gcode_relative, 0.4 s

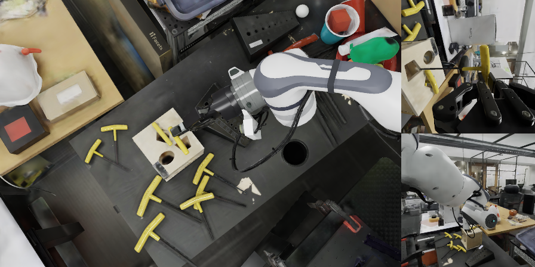R 611 21 285, 34 91 -26, 17 21 96, 14. Camera 474 108 1387, 8 -11 -99, -74 -67 1

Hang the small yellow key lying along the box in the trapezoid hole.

G91 G1 X-0.2 Y-0.7 Z-36.9 A0.7 B-1.7 C1.1 S0.0
